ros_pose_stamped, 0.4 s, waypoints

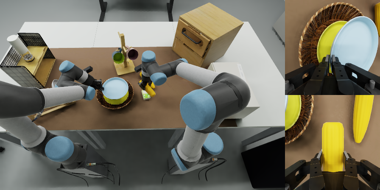R 423 -77 124, -1 0 -100, 57 -82 0, 39. L 427 243 106, 3 -52 -86, 6 -85 52, 5. Camera -193 -9 1022, 52 -3 -85, -4 -100 1
right_pose: {position: {x: 0.4227, y: -0.0768, z: 0.1240}, orientation: {x: 0.955, y: 0.297, z: -0.003, w: 0.000}}
right_gripper: {position: 0.0389}
left_pose: {position: {x: 0.4268, y: 0.2431, z: 0.1060}, orientation: {x: 0.963, y: 0.033, z: 0.008, w: 0.269}}
left_gripper: {position: 0.0047}

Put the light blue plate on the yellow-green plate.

right_pose: {position: {x: 0.4228, y: -0.0770, z: 0.1244}, orientation: {x: 0.954, y: 0.300, z: -0.003, w: 0.001}}
right_gripper: {position: 0.0003}
left_pose: {position: {x: 0.4226, y: 0.2397, z: 0.1036}, orientation: {x: 0.962, y: 0.032, z: 0.007, w: 0.269}}
left_gripper: {position: 0.0005}
